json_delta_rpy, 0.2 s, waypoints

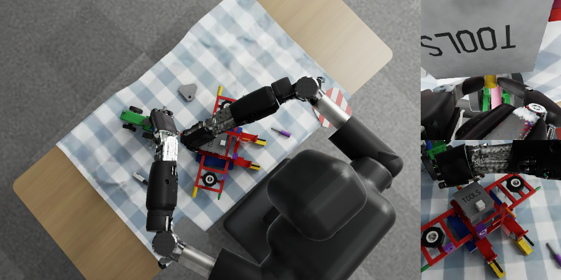R 432 80 77, 51 23 -83, -39 92 1, 13, tips 17 32 143, 0 71 137, -2 40 81, -17 39 79, -33 39 78. L 521 128 118, 33 16 -93, 46 -89 0, 58, tips 8 10 147, 22 91 138, 14 40 79, 28 40 75, 44 41 72. Camera 292 112 1104, 7 -7 -99, -70 -72 0

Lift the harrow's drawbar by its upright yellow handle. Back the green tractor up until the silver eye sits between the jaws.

{"right": {"position": {"x": 0.1, "y": -0.1, "z": -0.1}, "rotation": {"roll": 0.0, "pitch": -0.1, "yaw": 0.2}, "grip": 0.30, "thumb": {"thumb_x": 0.0, "thumb_y": -0.1, "thumb_z": 0.0}}, "left": {"position": {"x": 0.1, "y": 0.1, "z": 0.0}, "grip": 0.43, "index": {"index_x": 0.0, "index_y": -0.4, "index_z": 0.0}}}
